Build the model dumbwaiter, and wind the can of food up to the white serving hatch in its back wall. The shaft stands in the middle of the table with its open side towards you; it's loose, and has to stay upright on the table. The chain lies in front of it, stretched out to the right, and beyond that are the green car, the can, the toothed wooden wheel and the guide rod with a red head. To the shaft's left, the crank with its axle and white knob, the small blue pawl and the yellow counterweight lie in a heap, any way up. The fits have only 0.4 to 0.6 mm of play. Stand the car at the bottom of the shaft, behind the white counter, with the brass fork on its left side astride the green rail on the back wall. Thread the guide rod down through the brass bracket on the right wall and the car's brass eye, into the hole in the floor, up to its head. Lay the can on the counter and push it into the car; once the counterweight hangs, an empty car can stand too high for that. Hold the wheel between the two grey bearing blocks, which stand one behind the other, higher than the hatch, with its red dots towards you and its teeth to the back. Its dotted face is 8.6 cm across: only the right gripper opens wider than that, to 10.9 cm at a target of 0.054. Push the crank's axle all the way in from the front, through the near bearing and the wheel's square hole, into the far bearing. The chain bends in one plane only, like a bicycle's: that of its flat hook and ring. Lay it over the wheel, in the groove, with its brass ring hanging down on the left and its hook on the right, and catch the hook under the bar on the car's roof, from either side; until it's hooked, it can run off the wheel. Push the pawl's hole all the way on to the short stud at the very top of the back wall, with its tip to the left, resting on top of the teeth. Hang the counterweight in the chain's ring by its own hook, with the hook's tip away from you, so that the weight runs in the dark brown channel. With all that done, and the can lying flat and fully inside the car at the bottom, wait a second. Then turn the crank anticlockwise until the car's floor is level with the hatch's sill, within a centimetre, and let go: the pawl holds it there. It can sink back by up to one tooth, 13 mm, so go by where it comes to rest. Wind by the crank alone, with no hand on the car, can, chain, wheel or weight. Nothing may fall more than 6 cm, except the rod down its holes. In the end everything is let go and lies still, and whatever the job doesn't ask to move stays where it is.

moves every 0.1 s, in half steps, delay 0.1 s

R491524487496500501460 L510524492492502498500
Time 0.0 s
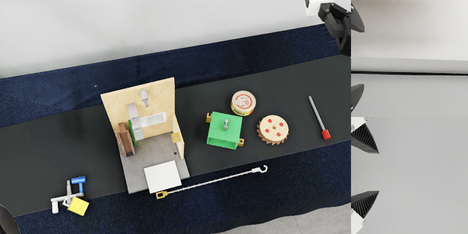C564 R576614392498494600598483501084e583657234 L378616328435483574576498565084e452658205

R481546476491502502460 L521546485483504493500
R466586458484502506460 L536578474473508491500e479502439
R454608446481502507475e513504435 L546594469468510489500e468500425
R449620441480504507488e522500431 L549610463462512488500
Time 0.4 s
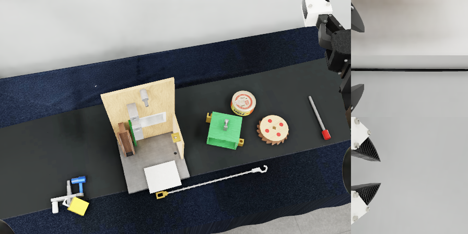C564 R572625386501501600599486500046e581658229 L382628324438497578578503562084e451659199

R448622439478502505495 L553608464462514486500
R446620438480502507500 L551606462464514488500e471492445
R450620439480506507500 L550606461464514488500e462488449
R448620439480506507500e504494453 L550610461462516488500
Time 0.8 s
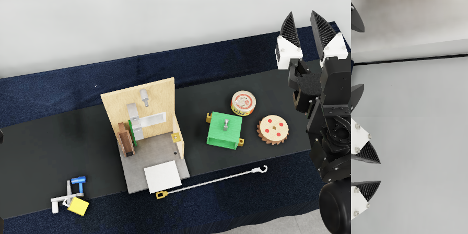C564 R562651373505517598599490497038e581658215 L394654315448528580585512551084e446657187

R446618438479504509500e517492461 L550608461464516488500
R448622439478504506500 L550608461464516488500
R448620439480506507500 L550610461464516486500
R448620439480506507500e491496473 L550608461464516486500e469490492
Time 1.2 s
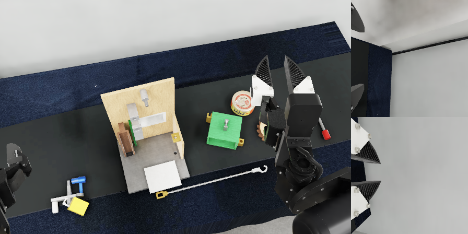C564 R553674361508531595600495493038e580657207 L404676308461553575592515537084e442656183

R450622437480508507500e499496481 L550612459464518486500e462490496
R450618439480506505500 L548610461464518486500
R447620436480506505500 L550610461465518484500
R450620437480508505500 L549608463467520485500
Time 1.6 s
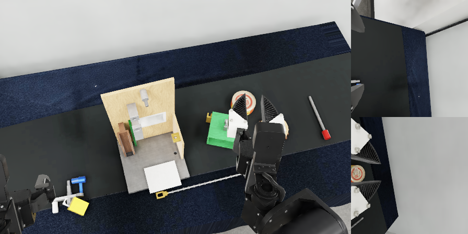C564 R544698350513544589599498487038e576657203 L415700299477575562597512521084e437654183

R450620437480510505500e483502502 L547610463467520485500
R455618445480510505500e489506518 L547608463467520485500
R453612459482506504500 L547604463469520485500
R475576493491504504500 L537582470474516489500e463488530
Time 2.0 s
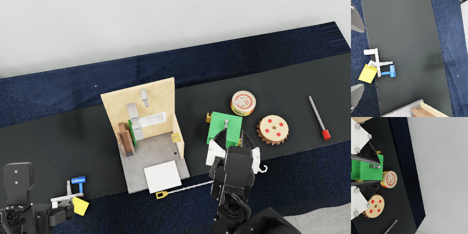C564 R536722338517556581598499480038e572658204 L425722292494589545600504504084e431653188

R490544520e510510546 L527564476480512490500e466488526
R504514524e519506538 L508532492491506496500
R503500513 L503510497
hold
